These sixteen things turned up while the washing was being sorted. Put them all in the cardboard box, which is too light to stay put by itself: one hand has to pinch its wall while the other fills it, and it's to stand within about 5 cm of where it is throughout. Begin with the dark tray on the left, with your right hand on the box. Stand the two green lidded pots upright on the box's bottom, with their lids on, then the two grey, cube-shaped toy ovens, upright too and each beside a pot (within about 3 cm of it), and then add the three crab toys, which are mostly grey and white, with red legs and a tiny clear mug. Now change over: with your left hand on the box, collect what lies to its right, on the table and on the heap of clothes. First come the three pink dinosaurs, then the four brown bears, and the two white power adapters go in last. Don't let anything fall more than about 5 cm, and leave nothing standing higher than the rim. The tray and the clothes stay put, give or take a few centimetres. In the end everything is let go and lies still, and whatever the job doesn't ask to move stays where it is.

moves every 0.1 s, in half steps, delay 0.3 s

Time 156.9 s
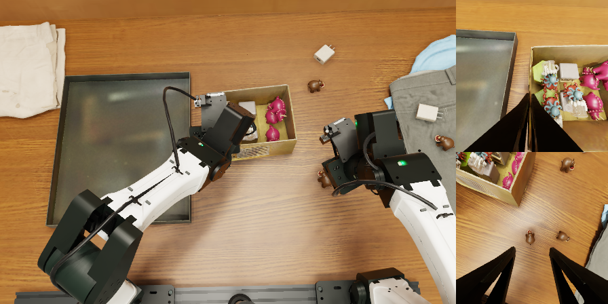C570 R555698314485592535588496548056 L488701342494575565600502508005

R477518502510482513500
R480516502505486511500
R483512502504490510500
R483506502505492509500
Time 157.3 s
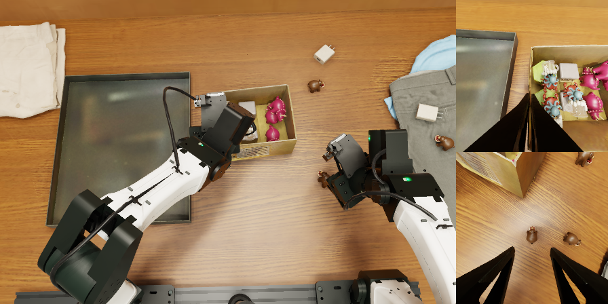C570 R555705312478591536582498557056 L488701342494575565600502508005

R486504502505494509500
R486504502505494509500
R486504502505494509500
R486502502505494509500
